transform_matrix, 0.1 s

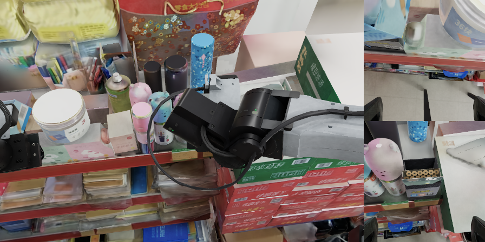R 276 -73 207, 73 -13 -67, -11 -99 7, 86. L 289 353 145, 47 4 -88, 9 -100 1, 83. Camera -62 48 670, 61 -8 -79, -13 -99 0
right matrix: 0.675 -0.107 0.730 0.276 -0.022 -0.992 -0.125 -0.073 0.737 0.068 -0.672 0.207; gripper: 0.086
left matrix: 0.877 0.085 0.472 0.289 0.077 -0.996 0.036 0.353 0.474 0.005 -0.881 0.145; gripper: 0.083

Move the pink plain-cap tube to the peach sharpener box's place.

right matrix: 0.517 -0.238 0.822 0.286 -0.116 -0.971 -0.208 -0.006 0.848 0.012 -0.530 0.197; gripper: 0.080
left matrix: 0.867 0.084 0.491 0.292 0.073 -0.996 0.041 0.352 0.493 0.000 -0.870 0.149; gripper: 0.082
